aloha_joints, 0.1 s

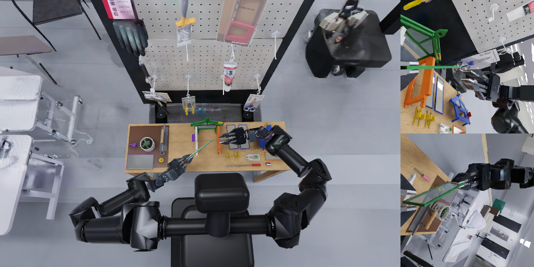R joints -36 -48 62 -82 -29 -36 56, 388 -73 274, -11 96 -25, 89 21 41, 15. L joints 4 67 -52 -121 15 -17 12, 307 96 248, 63 -76 -17, -76 -57 -31, 4. Camera 63 48 1354, 32 -1 -95, -3 -100 0
[0.068, 1.172, -0.911, -2.111, 0.260, -0.289, 0.216, 0.04, -0.634, -0.833, 1.082, -1.423, -0.513, -0.635, 0.981, 0.14]

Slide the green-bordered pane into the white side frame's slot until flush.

[0.158, 1.133, -0.945, -2.158, 0.221, -0.240, 0.391, 0.00, -0.644, -0.856, 1.078, -1.432, -0.528, -0.613, 0.995, 0.15]
